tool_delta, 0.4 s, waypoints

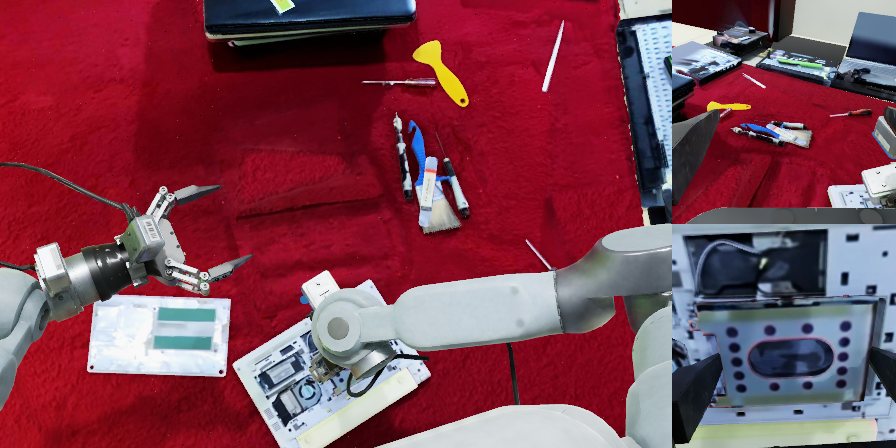R 28 1308 76, 4 100 -6, 85 0 53, 93. L -126 1031 230, 89 19 41, 43 -11 -90, 100. Camera 1329, 0 98 21, 100 0 0

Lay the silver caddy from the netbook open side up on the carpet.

R505505449514503501478 L501502504496503503501
